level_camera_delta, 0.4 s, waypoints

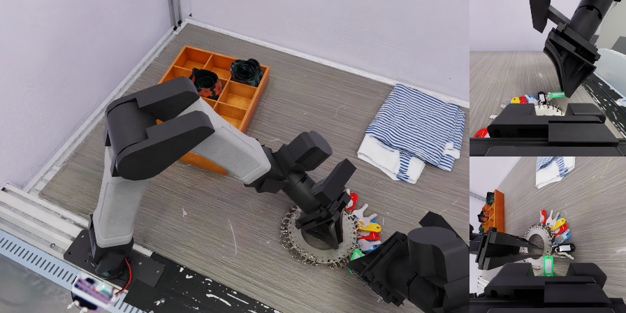R 230 656 208, -17 74 65, 71 55 -44, 18. L 212 687 275, 71 38 -60, -61 -9 -79, 16. Camera 719, 1 82 57, 100 -1 0

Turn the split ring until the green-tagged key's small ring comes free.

R500500500500500500482 L503488492481501468501
